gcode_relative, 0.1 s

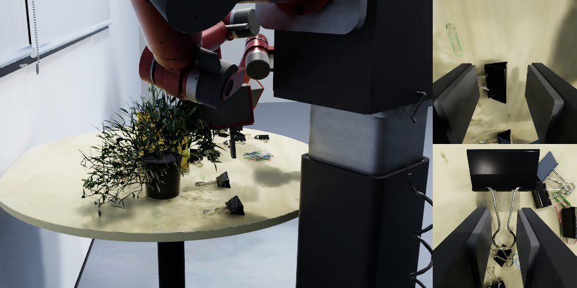R 585 -178 49, 53 -3 -85, -7 -100 0, 19. L 349 21 64, -11 -5 -99, -59 -80 11, 36. Camera -503 771 411, 73 -63 -28, -65 -76 0

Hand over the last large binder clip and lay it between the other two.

T1 G91 G1 X-0.2 Y-0.7 Z-0.3 A0.1 B0.2 C-0.1 S5.4
T2 G91 G1 X0.0 Y0.0 Z0.0 A0.0 B0.0 C0.0 S38.1
